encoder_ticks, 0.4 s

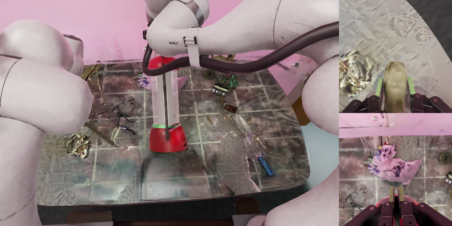R joints -4 24 39 -97 -33 130 49, 646 -4 284, 34 -1 -94, 3 -100 2, 10. L joints 143 -34 -141 -117 1 117 -139, 465 422 68, -46 35 -82, 60 80 0, 41. Camera 5 9 855, 51 -4 -86, -5 -100 1
2000,2322,2493,942,1667,3525,2604,10,3680,1660,449,714,2060,3375,467,41

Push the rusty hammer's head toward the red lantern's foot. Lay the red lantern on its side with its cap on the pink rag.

2048,2443,2452,1034,1613,3545,2616,0,3680,1660,449,714,2060,3375,467,1
